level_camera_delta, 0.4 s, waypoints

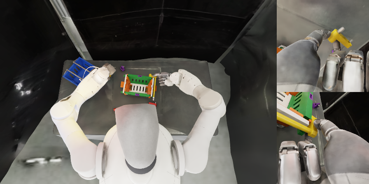R 112 1119 501, -98 17 12, -17 -98 3, 16, tips -45 -81 196, -43 -105 196, -25 -77 96, -5 -80 91, 13 -87 82. L -220 1139 518, -23 97 9, 32 -1 95, 15, tips -42 83 193, -42 107 193, -25 77 98, -4 79 93, 14 85 83. Camera 1210, 0 95 32, 100 0 0

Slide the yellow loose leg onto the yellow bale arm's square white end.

R500500500500500500484t500500500i500500500 L559423450503535496485
